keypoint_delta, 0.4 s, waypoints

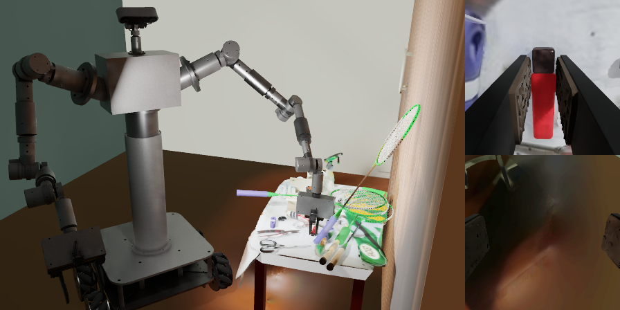R -384 706 897, 37 67 -64, -86 -1 -51, 78. L 336 893 1524, 0 100 0, -93 0 36, 16. Base. Camera 910, 0 34 94, 100 0 0

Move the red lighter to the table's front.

R500500500496500498504500502 L488448501508499495493499501 B500500500
